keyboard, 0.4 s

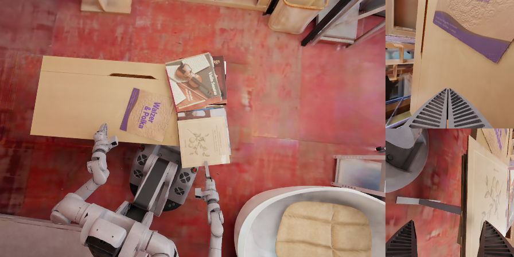R 85 1475 -97, -9 66 74, -8 -75 66, 120. L -569 1404 188, -18 64 75, 15 77 -62, 0. Camera 1520, 0 99 12, 100 0 0

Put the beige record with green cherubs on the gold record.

R> a1 r1 w22 i13 e1 j1 x32
